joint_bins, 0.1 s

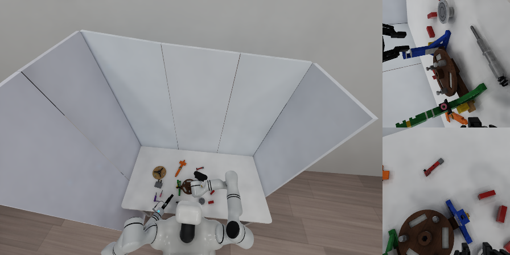R joints 75 96 -147 -100 -120 -88 -58, 296 -74 131, 23 -8 -97, -43 -90 -3, 27. L joints 23 -100 144 79 152 -30 -66, 268 143 73, 81 -45 -39, -21 39 -89, 0. Camera -51 -41 1334, 63 2 -77, 2 -100 -2

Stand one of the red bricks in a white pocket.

120 122 128 124 127 130 130 109 128 128 128 128 128 128 128 0
